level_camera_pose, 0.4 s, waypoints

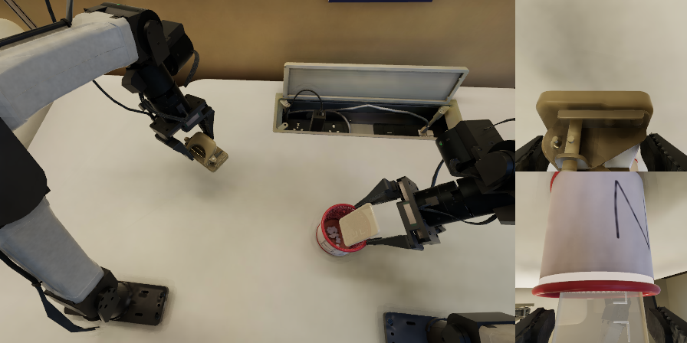R 176 451 108, -73 68 -8, 9 -2 -100, 54. L -150 451 283, 26 94 -23, 63 2 77, 51. Camera 566, -5 90 43, 100 5 0
R544613277427568492509498400054 L463613321526594477563502577051

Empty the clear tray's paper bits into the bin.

R543611278416554500501502400014 L463613321525594477563502577010
